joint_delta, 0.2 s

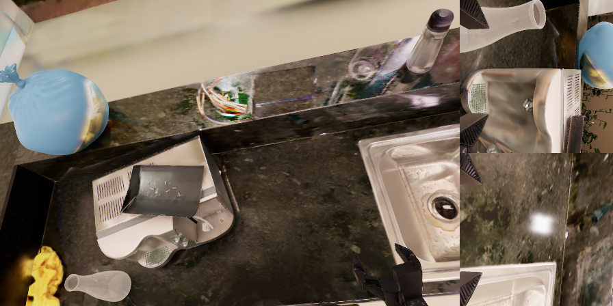R joints 59 -11 -4 -142 -6 22 2, 263 -237 121, 80 10 -59, 14 -99 3, 103. L joints 79 16 35 -127 43 -13 -7, 193 490 206, 90 17 -40, 19 -98 0, 103. Camera 148 -28 1048, 45 16 -88, -8 -97 -22

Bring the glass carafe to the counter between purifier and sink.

L500495549548555476467500
